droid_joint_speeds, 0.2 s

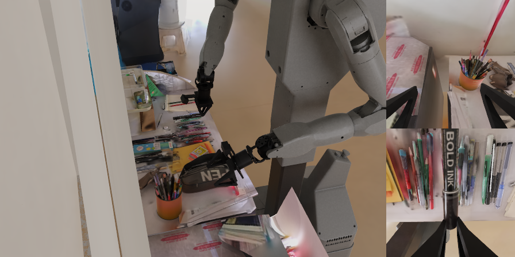R joints -34 -60 88 103 -113 -23 -48, 345 -263 91, 7 0 -100, -1 -100 0, 14. L joints -29 7 7 -115 8 22 3, 453 298 256, 90 0 -43, 0 -100 0, 89. Torso joints -106. Base. Head -25 62. Camera 815 1452 1469, -19 -75 -64, -97 24 0

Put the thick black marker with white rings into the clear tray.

[-0.14, -0.45, -0.10, 0.36, 0.04, -0.08, 0.07, 0.88, 0.00, 0.00, 0.00, 0.00, 0.00, 0.00, 0.00, 0.01, 0.000, 0.000, 0.000, 0.00, 0.00, 0.00]
